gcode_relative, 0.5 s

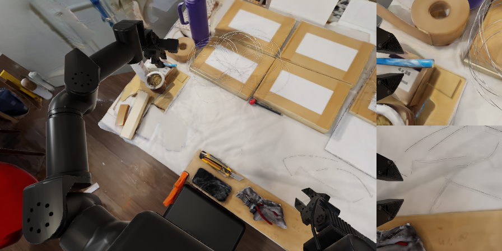R 362 -257 117, 27 13 -95, -96 9 -26, 29. L 587 537 90, 22 9 -97, -90 -36 -24, 32. Camera 216 -26 915, 18 30 -94, 55 -82 -16

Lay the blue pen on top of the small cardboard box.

T1 G91 G1 X0.0 Y0.0 Z0.0 A0.0 B0.0 C0.0 S30.1
T2 G91 G1 X8.6 Y-37.7 Z40.3 A0.0 B0.0 C0.0 S31.7
